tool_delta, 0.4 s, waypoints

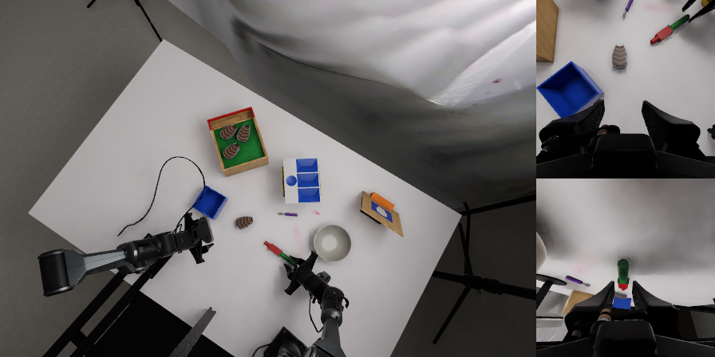R 85 1146 -84, -46 77 44, -58 11 -81, 29. L -204 1086 11, 41 90 12, 29 0 -96, 61. Camera 1187, 0 98 19, 100 0 0

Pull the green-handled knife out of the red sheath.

R512500521500501499499 L500500500500500500501
